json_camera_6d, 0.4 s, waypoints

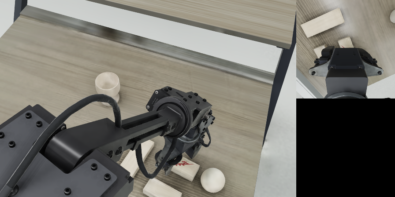R 52 103 618, -7 56 82, 78 -48 39, 48. Camera 593, 0 -61 -80
{"arm": {"position": [0.052, 0.103, 0.618], "rotation": [-0.618, -0.671, 0.409, 0.783, -0.482, 0.392], "gripper": 0.048}}

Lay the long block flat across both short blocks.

{"arm": {"position": [0.028, 0.099, 0.617], "rotation": [-0.236, -0.797, 0.556, 0.971, -0.173, 0.164], "gripper": 0.048}}
